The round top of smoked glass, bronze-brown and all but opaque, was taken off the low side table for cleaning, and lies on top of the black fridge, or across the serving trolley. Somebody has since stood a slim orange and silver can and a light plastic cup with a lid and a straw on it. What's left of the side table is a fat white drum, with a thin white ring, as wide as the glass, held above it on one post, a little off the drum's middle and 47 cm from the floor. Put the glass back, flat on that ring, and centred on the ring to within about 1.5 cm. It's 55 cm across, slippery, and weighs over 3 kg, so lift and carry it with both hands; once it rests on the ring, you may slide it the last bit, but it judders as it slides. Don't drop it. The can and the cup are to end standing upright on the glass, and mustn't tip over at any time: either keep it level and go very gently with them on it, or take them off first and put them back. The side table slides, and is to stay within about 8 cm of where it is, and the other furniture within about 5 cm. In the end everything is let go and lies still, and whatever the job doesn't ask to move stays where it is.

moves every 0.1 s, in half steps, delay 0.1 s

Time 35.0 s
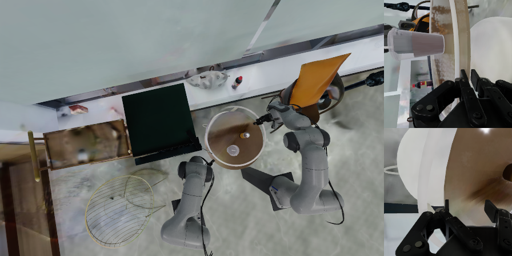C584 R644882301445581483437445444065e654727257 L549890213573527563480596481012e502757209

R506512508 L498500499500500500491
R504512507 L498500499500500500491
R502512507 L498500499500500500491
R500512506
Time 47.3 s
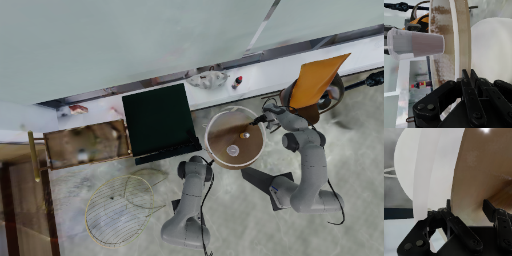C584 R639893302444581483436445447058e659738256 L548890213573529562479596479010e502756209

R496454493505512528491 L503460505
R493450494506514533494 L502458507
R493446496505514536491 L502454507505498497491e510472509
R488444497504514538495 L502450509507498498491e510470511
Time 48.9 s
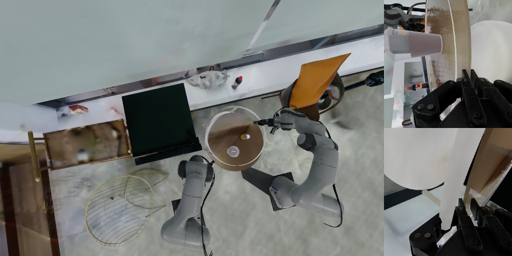C584 R646891303417554509446424464017e684746250 L548889211573534560476594476010e503752211

R464414528511506530490 L512422534513496489490
R464412528511504528490 L512424534513496489490
R464412528509502527490 L512424534513496489490
R464414526509502527490 L512426534513496489490
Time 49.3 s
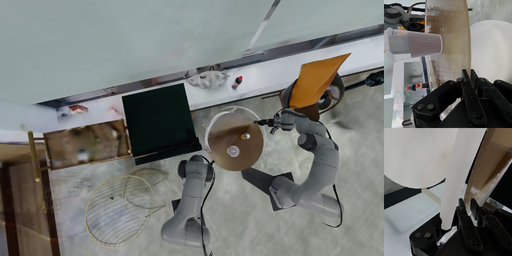C584 R646891303416553511447423465017e685747250 L548888211572535560476594475010e503751211

R464414526509500527490 L512426532513496489490
R464414526510500525490 L512428532513496489490
R464414526510500525490 L512428532513496489490
R466418520510500525490 L512432532513496489490
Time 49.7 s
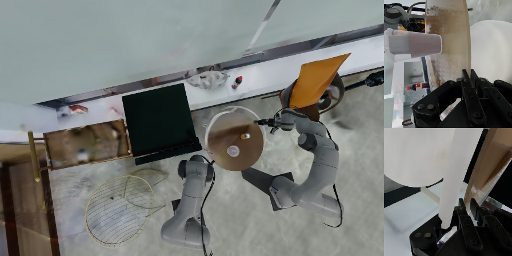C584 R646889305415551513448422465017e685746250 L548886212572534560476594475010e503749212

R470428513507498520490 L511440528513496489490
R471446499504496516490 L509454521513498491490
R475464485501496511490 L507470514510498492491
R475478477498496508490 L504484509507500496491
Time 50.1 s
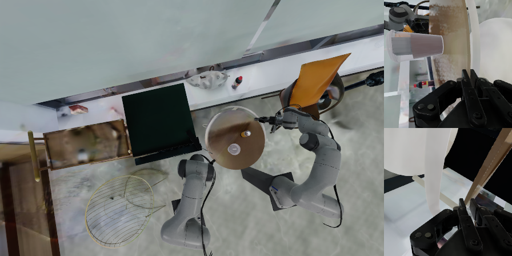C584 R645882309412546516452421462016e686744250 L549880215572530562479595478009e503746213

R476488473498496508490 L502494507505500497491
R478492474496496507490 L504500507
R477492476496496507490 L504500509
R479492478496496507490 L505500512
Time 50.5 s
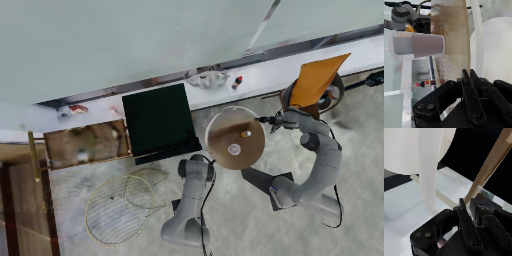C584 R644881309412545516453421462015e686743250 L549879214572529563480596479009e503746213

R479492478498496506490 L505502512
R479492478498496506490 L505502512
R479492478498496506490 L505502512
R479492478497494505490 L505502512
R479492478497494505490 L505502512
R479492478497494505490 L505502512
R477492477497494505490 L505502512
R479492478497494505490 L505502512
R478492480497496505490 L505502514
R480492480498496506490 L504502516
R486492482498498506490 L503504521504500499491
R489492485498498506490 L501506527506500500491
R495494486498500506490 L501508535506500500491
R501494490498502506490 L499512543508498500491
R503496490500502506490 L499514545508498500491
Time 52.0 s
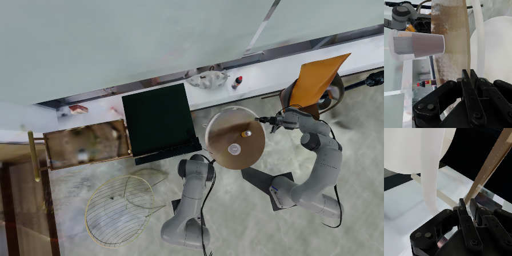C584 R646881309412544517452420463015e687743250 L549878216572528563480596480009e503746213

R504498491500504506490 L496516547508498502491
R504498493500504506490 L496520547506496502491
R502500492500504506490 L494522546506496502491
R500502492 L493524544505496503491
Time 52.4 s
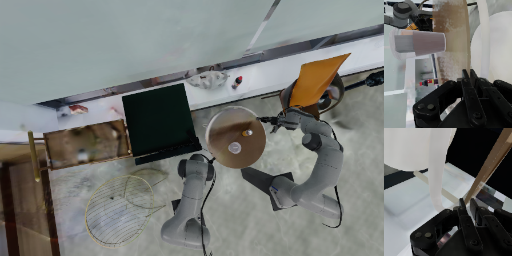C584 R649880310413544521451421464015e689743249 L549878220572526564480596483009e503746213

R498504491499502504490 L491526541503496503491
R496504491 L490528537
R496506491499502504490 L490530537
R496506491 L489532534501496502491
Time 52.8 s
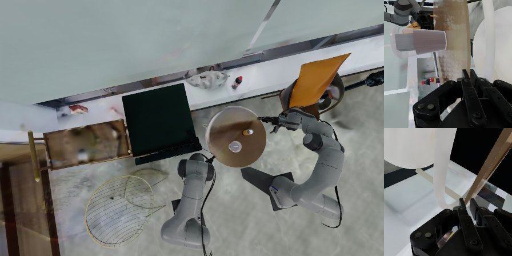C584 R651880311413543523451421464015e690743249 L549878224572525565480597486009e503746213

R494506490 L489532532e484518498
R492506490 L490532529e484520498
R490508489499500504490 L490532524
R488508489 L490532522499494504491
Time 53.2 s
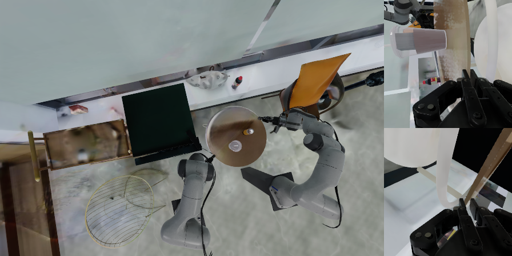C584 R653880311413543525450421465015e691743248 L549878226572524565479597487009e503746213

R487508488 L489532520497494503491
R485508488 L489532518498494501491
R485508488 L489532518498494501491
R485508488 L489530518498494501491
R485506488 L489530518498494501491
R485506488 L489530518498494501491
R485506488 L489530518498494501491
R485506488 L489530518498494501491
R485506488 L489530518498494501491
R485506488 L489530518498494501491
R485506488 L489530518498494501491
R485506488 L489530518498494501491
R484508490 L492532514498494501491
R484510490 L493534513498494501491
R482514489 L496540507498494501491
R482518491 L499546504498494501491
R482522491 L501554502
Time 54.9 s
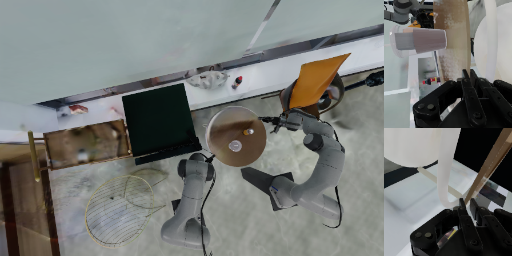C584 R653881311413543525450420465015e691744248 L549879225572525565479597487009e503746213

R483526494 L503558503
R483530495 L502562507
R484530498 L502562509
R484526498 L501556513
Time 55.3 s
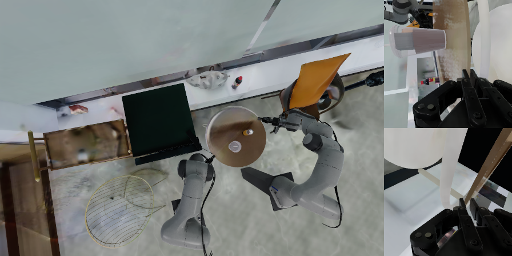C584 R652883310413543525450420465015e691745248 L549882224572525565479597486009e503749212

R484524498 L501554513
R484524498 L501554513
R482524497 L501554513
R482524497 L499554512
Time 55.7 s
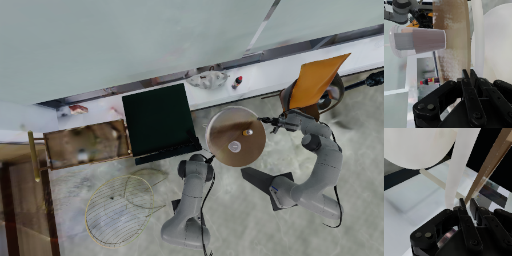C584 R653885311414543526450421465015e690748247 L549885224572524565479597487009e503752211

R482524497 L499554512
R483522495 L499550510
R483520495497496503490 L499548510
R483516495497496503490 L499544510
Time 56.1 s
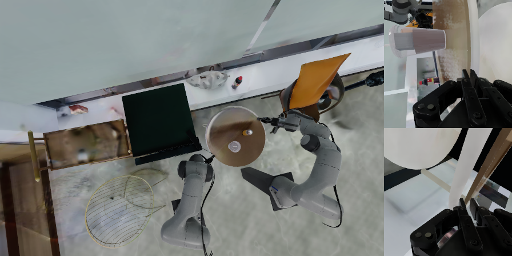C584 R653886311414543526450421465015e690749247 L549887224572524565479597487009e502754210

R483512495497496503490 L499540510
R481512495497496503490 L499538510
R481510495497496503490 L499538510
R481510495497496503490 L498536508497496503491
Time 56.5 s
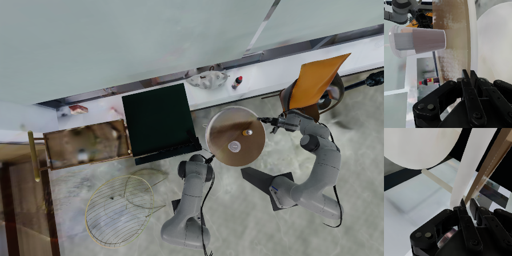C584 R653887311414543526450421465015e690750246 L549887225572524565479597487009e502754210

R481512493497496503490 L498536508497496503491
R481512493497496503490 L498536508495496503491
R481512493497496503490 L498536508495496503491
R481512493497496503490 L498536508497496503491
R481510493497496503490 L498536508
R481510493497496503490 L498536508
R481510493497496503490 L498536508
R481510493497496503490 L500532508
R483508494497496503490 L500528508
R483508494497496503490 L499524510
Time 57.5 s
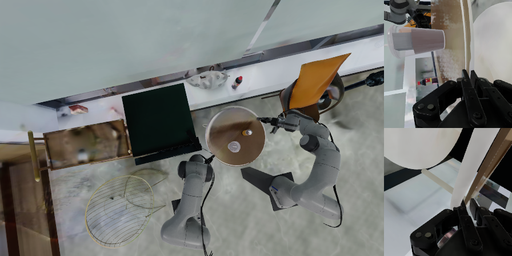C584 R652887311414543526450421464015e690751246 L549889224571525565478597487009e502755210

R485506494497496503490 L499524510
R485506494497496503490 L499522510
R486506492497496503490 L499522510
R484506492497496503490 L500522508
R484506492497496503490 L500522508
R484506492497496503490 L500522508
R486506492497496503490 L500522508
R486506492497496503490 L500522508
R486506492497496503490 L500522508
R486506492497496503490 L500522508
R487506493497496503514 L499522510
R489506495497496503506 L499522510
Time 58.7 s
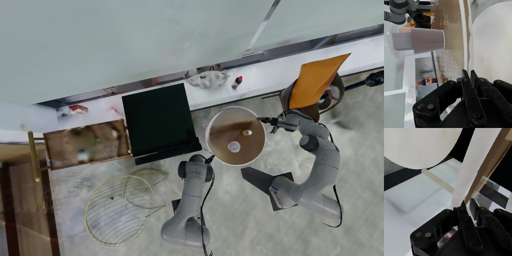C584 R652887311414543526450421464015e690751246 L549889225571525565478597487009e502755210

R490506497497496503511 L499522510
R498508499495496503500 L500520508
R498508499495496503509 L498518506
R501508498495496503505 L497514503
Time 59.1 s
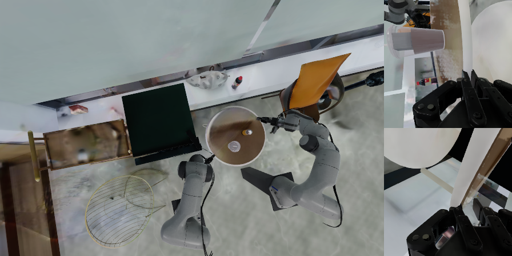C584 R652887312413542526451421464029e690751246 L550890226571525566478597486009e502756209

R501510496495496503509 L493512502
R501508496496496501505 L492512500
R502510494494496500500 L490512497
R502508494494496500500 L490512497
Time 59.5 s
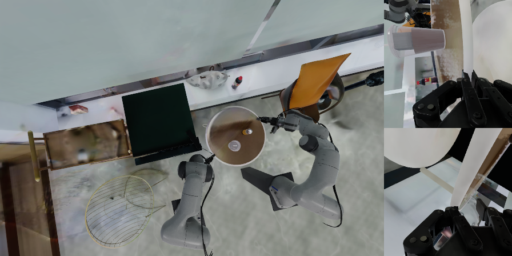C584 R652887312413542526451421464038e689752246 L550890226571525566479597487009e502756209

R502508494494496500500 L490512497
R502508494494496500500 L490512497
R502508494496496501500 L490512497
R501508496 L490512497
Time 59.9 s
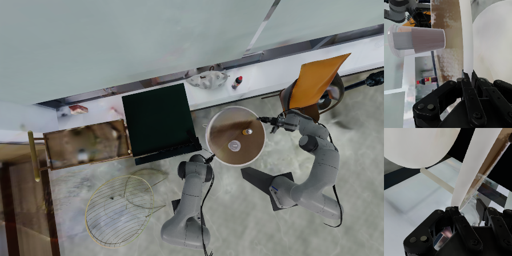C584 R652887312413542526452420465038e689753246 L550890226570525567479597486009e502756209

R501506496 L491512496
R499504498 L491512496
R501502498500498500506 L491512496
R505502497500498500506 L493512496
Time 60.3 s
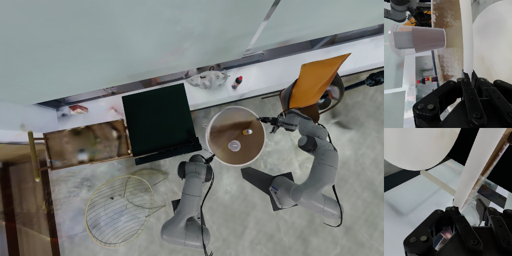C584 R652888311412541524453419465040e689754245 L550890226570524567479597487009e502757209

R514502493501500498511 L493512496
R525502490501502498506 L493512496
R536502482499502496511 L493512496
R547504477500502494506 L493512494
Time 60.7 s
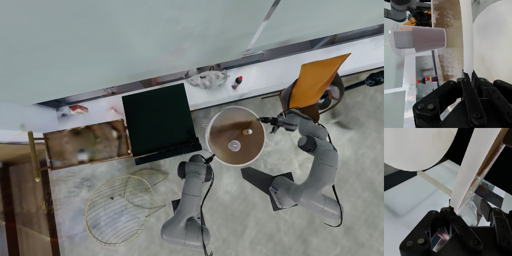C584 R652887311411540523454419464051e689754245 L550890227570524567480597487009e502757209

R553498470500504494507 L493512494
R560500468500504492500 L494512492
R556504469501504490500 L494512492
R553498464501504490500 L494512492
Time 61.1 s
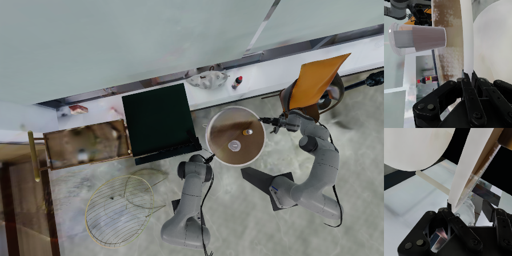C584 R654884309409536522458417464057e691752245 L550890227570524567480597487009e502757209

R555498463500504485500 L494512492
R549504463501504482500 L494512492
R544508466501502480500 L494512492
R537518468501502480500 L494512492
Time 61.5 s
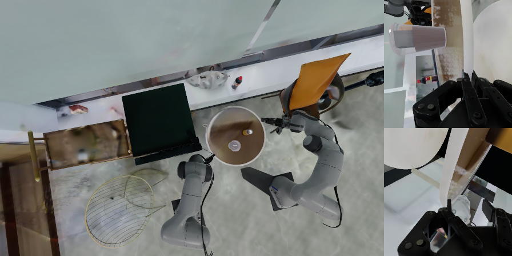C584 R658878308409534523459416464057e694748245 L550890227570524567480597487009e502757209

R532526471501502480500 L494512492
R530534473501502480500 L494512492
R529540475501502480500 L494512492
R531542475501502480500 L494512492
